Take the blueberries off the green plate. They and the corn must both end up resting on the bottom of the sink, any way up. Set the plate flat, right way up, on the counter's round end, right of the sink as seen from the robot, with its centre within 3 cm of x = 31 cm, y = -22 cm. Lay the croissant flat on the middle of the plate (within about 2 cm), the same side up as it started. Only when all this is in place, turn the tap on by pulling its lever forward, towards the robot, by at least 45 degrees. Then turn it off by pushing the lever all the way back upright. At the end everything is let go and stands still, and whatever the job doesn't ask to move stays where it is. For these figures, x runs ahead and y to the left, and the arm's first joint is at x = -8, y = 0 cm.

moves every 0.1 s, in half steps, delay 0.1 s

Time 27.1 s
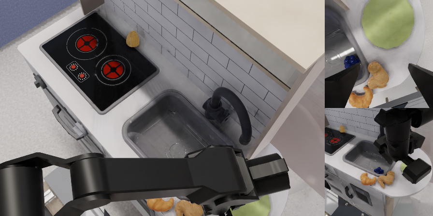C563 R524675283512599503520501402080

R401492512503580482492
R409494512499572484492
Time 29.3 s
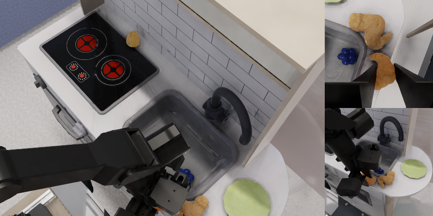C563 R500682285527595486450501413026

R500500500500500500504
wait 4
R500480500
R503460501500496500500
R535446504499476498500
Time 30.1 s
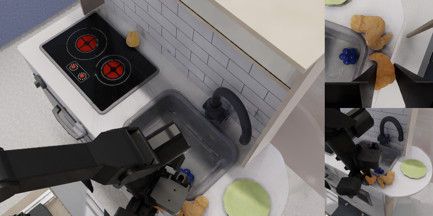C563 R500680285526595486450501413026

R562444503499458496500
R602454503499436496500
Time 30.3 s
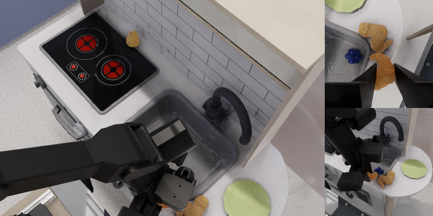C563 R504675286528595488459501409026

R621470504497422497500
R632490500497416497500
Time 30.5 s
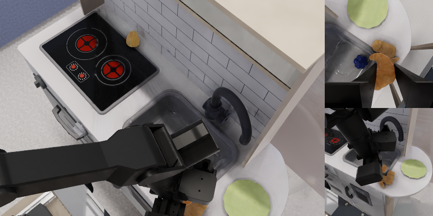C563 R514671286531595495481501402026

R632506498497418499500
R619520498496426499500
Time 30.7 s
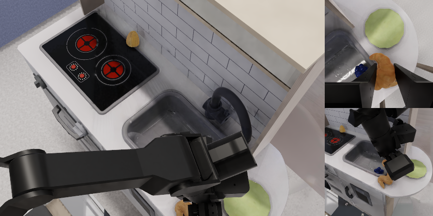C563 R528671286531595504510501400026

R604524498496434499500
R574528502497452499500
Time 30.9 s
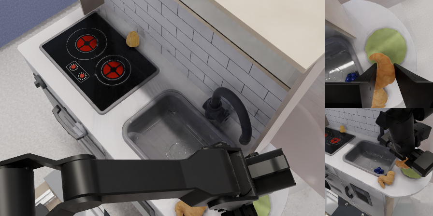C563 R539673285529595511534500406026

R554530500499466498500
R525532500500484500500
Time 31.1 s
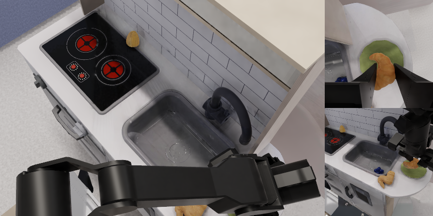C563 R546676285527595515548500413026

R510526499
R500516500500500500518
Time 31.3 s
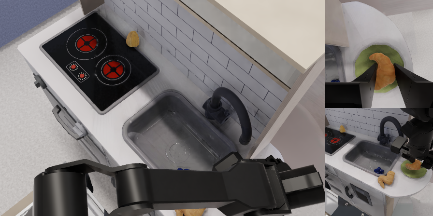C563 R548679285526595517553500415026

R499508498500500500518
R500500500500500500511
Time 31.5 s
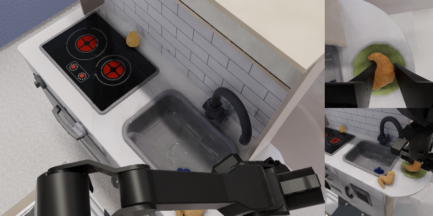C563 R548681285526595517553500415038

hold
hold
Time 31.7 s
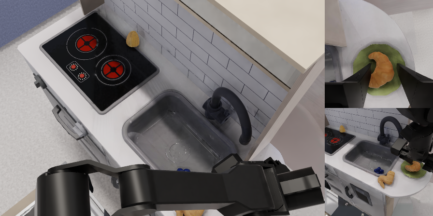C563 R548681285526595517553501415043

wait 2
R498490501
R497480499
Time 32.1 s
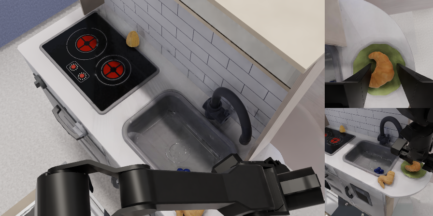C563 R548681285526595517553501415042

R492470502501498496500
R487464504504498492500
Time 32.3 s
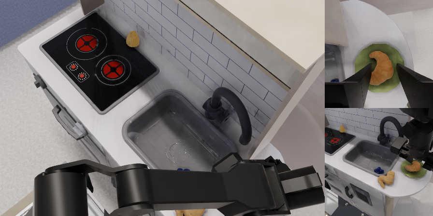C563 R548678285526595517553500415042

R474462517506496486500
R463462529509492481500
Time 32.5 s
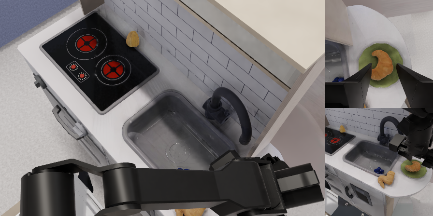C563 R546675286529594518553500415042

R445472553510490480500
R436478570513492481500
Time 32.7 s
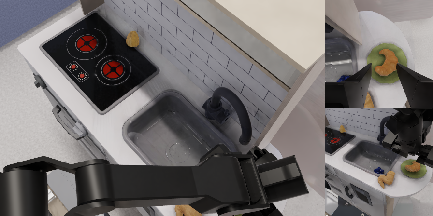C563 R542671289535591522556498417042

R429486594514494485500
R422492606513494488500
